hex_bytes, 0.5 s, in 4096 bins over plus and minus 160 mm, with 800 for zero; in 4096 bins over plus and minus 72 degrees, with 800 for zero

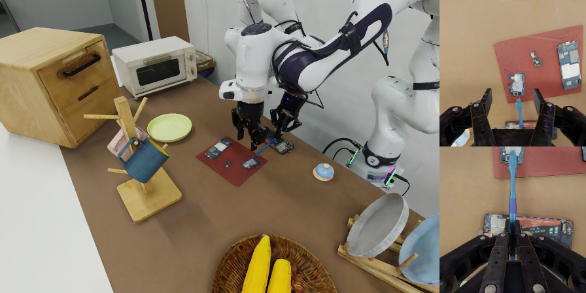R 218 584 717, -29 92 -25, -67 -1 74, 9. L 87 511 591, 1 100 -1, -57 1 82, 63. Camera 638, 0 67 75, 100 0 0

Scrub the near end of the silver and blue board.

8027FE7FB800800800FFE8057FE8028008008004A2
